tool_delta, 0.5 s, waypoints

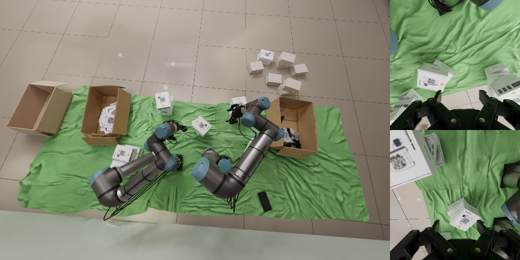R 252 865 314, -43 90 7, -16 0 -99, 88. L -119 865 246, 18 90 39, -90 0 43, 88. Camera 1205, -1 97 23, 100 1 0

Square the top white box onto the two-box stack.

R432480619461502418500 L518403578512503527500
